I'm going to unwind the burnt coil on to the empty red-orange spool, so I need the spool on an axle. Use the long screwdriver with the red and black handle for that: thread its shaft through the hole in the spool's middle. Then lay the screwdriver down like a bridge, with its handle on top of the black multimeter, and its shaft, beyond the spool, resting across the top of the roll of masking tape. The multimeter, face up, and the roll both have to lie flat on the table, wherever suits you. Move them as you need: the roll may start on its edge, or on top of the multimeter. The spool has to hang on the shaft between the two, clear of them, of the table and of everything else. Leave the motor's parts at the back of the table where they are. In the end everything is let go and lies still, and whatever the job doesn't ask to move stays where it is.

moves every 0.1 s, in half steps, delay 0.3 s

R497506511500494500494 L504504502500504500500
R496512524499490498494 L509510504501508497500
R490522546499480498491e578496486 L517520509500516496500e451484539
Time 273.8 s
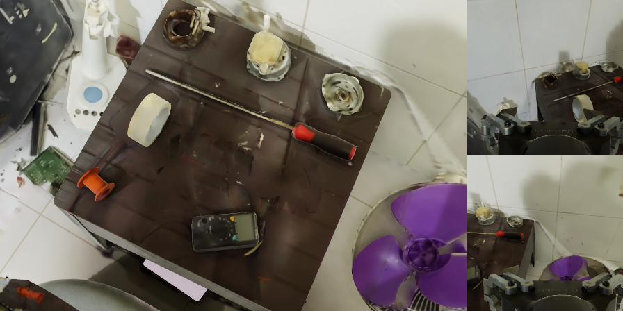C572 R550738263523560576596497473103e468697146 L408732350557557559569505428104e342700219

R485530560501474497494e602498488 L522528510500522496500e440482555
R490528546498480497500 L513528506499516498500
R490530546499480498494 L516528507498516497500
R490530557498474497495 L525526511500522496500
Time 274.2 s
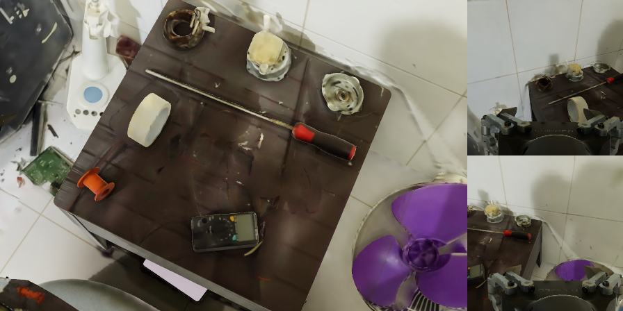C572 R549741270516560578599495484095e477697145 L411734351563555554563504422104e337699224

R491530555498476497500 L522528513501522495500
R489528556499476498494 L522528513501520495500e471502561
R485534560499474498494e596506531 L523532512500522496500e473502568
R492530556500476496500e591502532 L521530511498522497500
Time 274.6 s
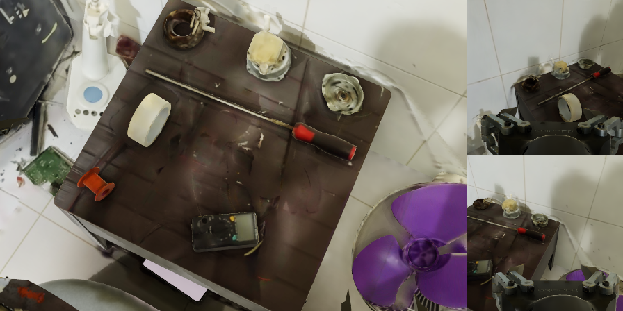C572 R547747280504561579600493500089e494699147 L415739352572553545551503414104e330699234

R491532555498476497494 L520530514500520496500
R488534558498474497495 L523530514501522495500
R491530555498476497500 L522528513500520496500
R491532555498476497493 L521528515500520496500
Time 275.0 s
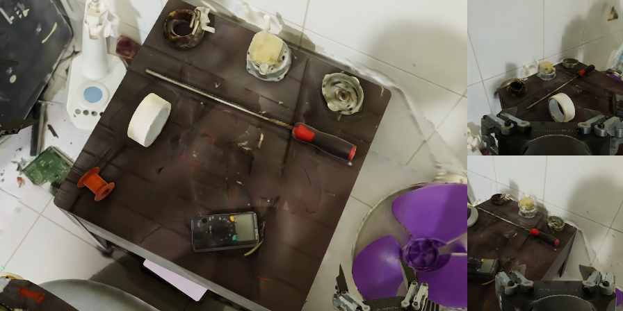C572 R544752291491561579598491518083e511701153 L419744354580551533537502407104e326700247

R490532562498472497494 L524530513500524496500
R492530556499476498500 L522528513500522496500
R494530557498476497494 L523528514500520496500
R491534559498474497495 L524530513500522496500
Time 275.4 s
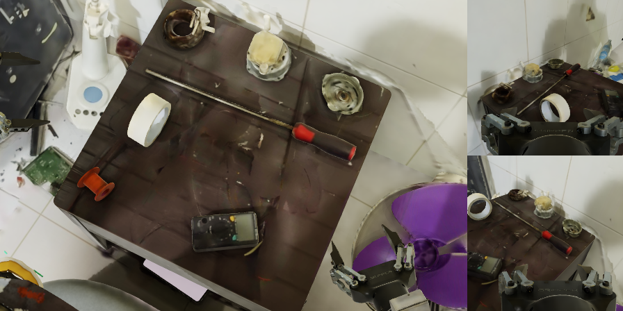C572 R541759303478563575593489536076e525704165 L424750356586547519522501402104e325702260

R494528557500478496500 L521528515501520495500
R494530557498478497494 L520528518501520495500
R488532561499474498494 L523532514500522496500
R494526560499476498500 L522528517501520497500
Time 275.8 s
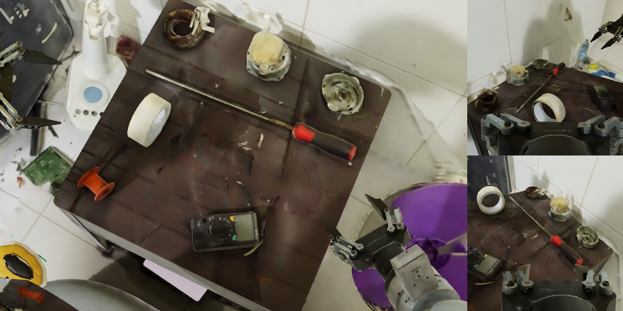C572 R539764315466564569584487553069e535707180 L428755357590544505505501400104e327705273

R493530555498476497494 L522528517500520496500
R492532561498474497495 L524528516500524496500
R493530558498478497500 L524526516500520496500e531498575
R495530559498478497493 L525526518501520495500e532494577
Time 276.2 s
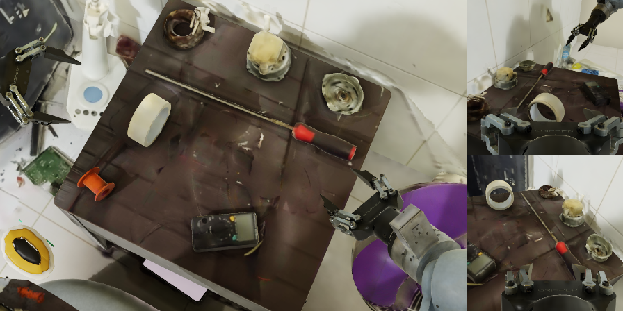C572 R537770326455565561573486567063e540711197 L433761359591541491490501401104e333709286

R493534558498474497494 L520534514501522497500
R492530556498476497500 L522528517500520496500
R497526546498482497500 L521522515500516496500e544496562
R499522538499486498500 L515518514501512497500e529484557
